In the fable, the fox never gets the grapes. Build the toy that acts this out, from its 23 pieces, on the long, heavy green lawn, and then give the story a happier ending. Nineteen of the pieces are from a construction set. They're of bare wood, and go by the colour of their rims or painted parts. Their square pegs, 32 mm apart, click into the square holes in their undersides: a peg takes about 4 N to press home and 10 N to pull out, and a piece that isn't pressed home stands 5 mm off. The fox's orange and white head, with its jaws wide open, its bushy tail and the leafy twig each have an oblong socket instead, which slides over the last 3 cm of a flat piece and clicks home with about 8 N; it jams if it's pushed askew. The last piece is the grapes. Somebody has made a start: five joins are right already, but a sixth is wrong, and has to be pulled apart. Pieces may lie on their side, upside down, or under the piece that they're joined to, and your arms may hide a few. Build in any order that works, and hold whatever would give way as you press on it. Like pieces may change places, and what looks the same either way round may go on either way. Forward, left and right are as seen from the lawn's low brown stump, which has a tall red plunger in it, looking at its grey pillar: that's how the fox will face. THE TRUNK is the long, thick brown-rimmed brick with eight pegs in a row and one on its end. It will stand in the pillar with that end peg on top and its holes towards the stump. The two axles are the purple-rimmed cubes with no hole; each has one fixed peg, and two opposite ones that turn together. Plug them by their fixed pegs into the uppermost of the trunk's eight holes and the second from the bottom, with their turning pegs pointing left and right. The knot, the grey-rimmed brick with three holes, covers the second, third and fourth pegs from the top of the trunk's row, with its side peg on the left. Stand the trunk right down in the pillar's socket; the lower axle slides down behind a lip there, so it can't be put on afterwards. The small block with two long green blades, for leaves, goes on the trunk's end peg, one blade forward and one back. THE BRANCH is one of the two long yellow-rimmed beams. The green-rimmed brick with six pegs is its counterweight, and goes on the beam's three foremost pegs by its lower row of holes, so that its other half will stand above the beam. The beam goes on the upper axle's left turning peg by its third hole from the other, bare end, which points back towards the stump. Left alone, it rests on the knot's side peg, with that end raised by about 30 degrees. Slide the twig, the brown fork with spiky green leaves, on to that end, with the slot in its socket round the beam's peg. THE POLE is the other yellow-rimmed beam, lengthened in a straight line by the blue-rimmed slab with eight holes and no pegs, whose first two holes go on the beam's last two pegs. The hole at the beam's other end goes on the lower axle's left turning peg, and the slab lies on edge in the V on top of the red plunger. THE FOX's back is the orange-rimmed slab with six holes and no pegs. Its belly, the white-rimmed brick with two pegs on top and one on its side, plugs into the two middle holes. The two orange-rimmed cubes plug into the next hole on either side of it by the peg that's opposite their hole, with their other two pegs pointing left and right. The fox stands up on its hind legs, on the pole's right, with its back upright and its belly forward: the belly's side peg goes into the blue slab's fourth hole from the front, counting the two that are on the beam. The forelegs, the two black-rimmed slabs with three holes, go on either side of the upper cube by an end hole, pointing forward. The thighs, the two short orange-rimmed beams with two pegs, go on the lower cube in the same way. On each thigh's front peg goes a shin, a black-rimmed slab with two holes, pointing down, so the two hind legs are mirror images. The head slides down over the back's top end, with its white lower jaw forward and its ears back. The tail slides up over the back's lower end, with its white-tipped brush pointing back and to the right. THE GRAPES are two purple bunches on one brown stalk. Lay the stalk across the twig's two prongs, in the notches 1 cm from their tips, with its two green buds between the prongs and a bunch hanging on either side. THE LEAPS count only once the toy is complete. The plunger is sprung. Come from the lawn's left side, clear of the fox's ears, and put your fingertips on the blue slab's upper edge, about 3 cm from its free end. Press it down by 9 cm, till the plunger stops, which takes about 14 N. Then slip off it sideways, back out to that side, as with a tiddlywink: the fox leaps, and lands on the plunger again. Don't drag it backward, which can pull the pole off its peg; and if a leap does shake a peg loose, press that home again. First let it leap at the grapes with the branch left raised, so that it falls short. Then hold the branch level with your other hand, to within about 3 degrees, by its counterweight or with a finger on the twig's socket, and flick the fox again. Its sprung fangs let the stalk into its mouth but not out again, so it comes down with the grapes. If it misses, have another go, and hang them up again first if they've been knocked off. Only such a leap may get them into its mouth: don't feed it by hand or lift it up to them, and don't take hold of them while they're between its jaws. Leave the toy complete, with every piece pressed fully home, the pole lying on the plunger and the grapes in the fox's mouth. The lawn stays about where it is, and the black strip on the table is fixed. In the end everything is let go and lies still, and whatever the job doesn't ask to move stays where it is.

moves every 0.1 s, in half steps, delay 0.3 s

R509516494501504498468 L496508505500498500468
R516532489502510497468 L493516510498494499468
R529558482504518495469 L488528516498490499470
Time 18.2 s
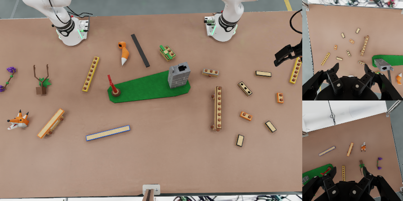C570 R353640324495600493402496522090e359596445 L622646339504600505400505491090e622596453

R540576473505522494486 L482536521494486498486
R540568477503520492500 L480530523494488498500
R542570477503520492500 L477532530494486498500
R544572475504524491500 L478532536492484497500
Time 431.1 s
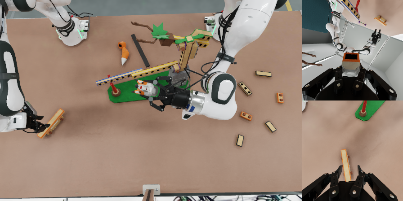C570 R359730306520596521574499432058e361623403 L489659323403487522474536410053e602626409

R480550473488482503500
R487546478490484503500
R496540479492486501500
R502538481493488500500e481514488
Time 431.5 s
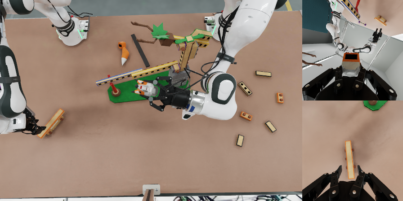C570 R351736304513597518579500439058e358624402 L489659323403487522474536410053e602626409

R506538482493488500500e477514490
R509538484494490498500
R509536484494494498500
R512536484494496498500
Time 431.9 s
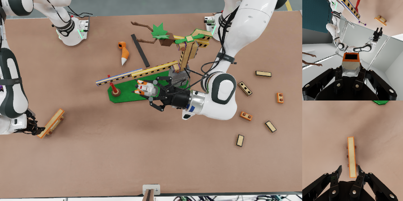C570 R348740303510598517582501442058e357625401 L489659323403487522474536410053e602626409

R513536482493494500500
R515532484496494499500e484514491
R515526484496494499500e484512491
R515520484494496498500
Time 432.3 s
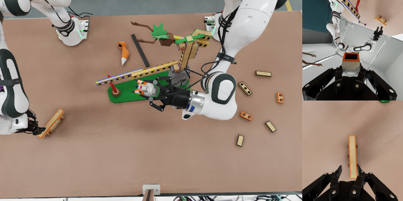C570 R347743304510598516582501443058e354626401 L489659323403487522474536410053e602626409

R513518482494498498500
R513516482
R516516485
R518516483
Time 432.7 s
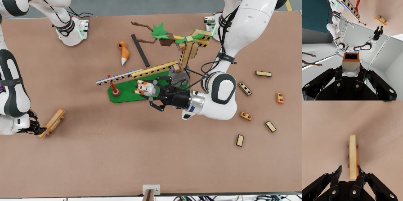C570 R347744304510598516584501445058e353626401 L489659323403487522474536410053e602626409

R518516483
R516516485
R516516485
R515516484
R515516484
R515516484
R516516485
R516516485
R514516488
R511514488
R508514489
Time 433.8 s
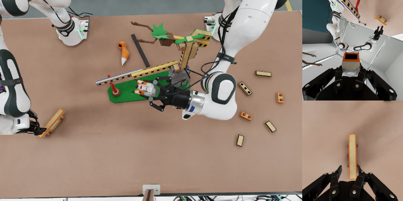C570 R347744303510598515584500445058e353626400 L489659323403487522474536410053e602626409

R507512490
R506510492
R506508492
R506506492
